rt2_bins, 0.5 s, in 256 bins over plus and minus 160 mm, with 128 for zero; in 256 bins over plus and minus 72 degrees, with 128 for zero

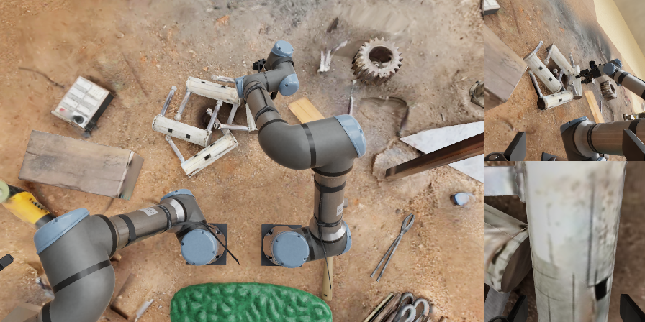R 610 -35 43, -29 30 -91, 8 -94 -34, 87. L -14 602 478, 69 -56 -47, 4 -61 79, 88. Camera 80 3 1257, 21 1 -98, 2 -100 -1

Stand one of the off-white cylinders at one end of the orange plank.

0 126 130 123 128 128 128 2 128 128 128 128 128 128 0
